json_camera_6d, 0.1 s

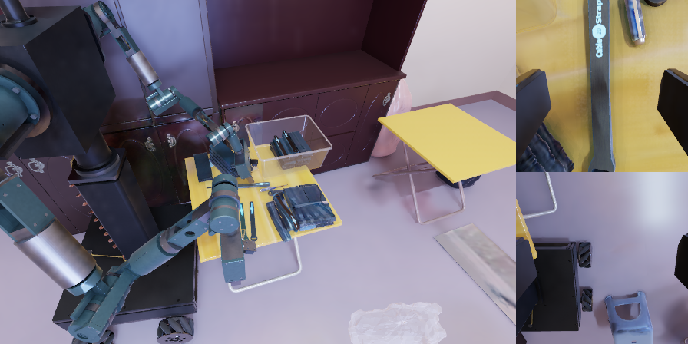R -60 230 662, -1 73 69, 16 68 -72, 80. L -33 13 1193, 28 62 74, 7 75 -66, 61. Camera 920, 0 -72 -69
{"right": {"position": [-0.060, 0.230, 0.662], "rotation": [0.987, -0.106, 0.120, 0.161, 0.680, -0.715], "gripper": 0.080}, "left": {"position": [-0.033, 0.013, 1.193], "rotation": [0.958, -0.235, -0.161, 0.074, 0.750, -0.657], "gripper": 0.061}}

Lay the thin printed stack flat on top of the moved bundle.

{"right": {"position": [-0.060, 0.230, 0.662], "rotation": [0.987, -0.107, 0.120, 0.161, 0.679, -0.716], "gripper": 0.080}, "left": {"position": [-0.026, 0.032, 1.218], "rotation": [0.959, -0.238, -0.156, 0.083, 0.759, -0.646], "gripper": 0.035}}
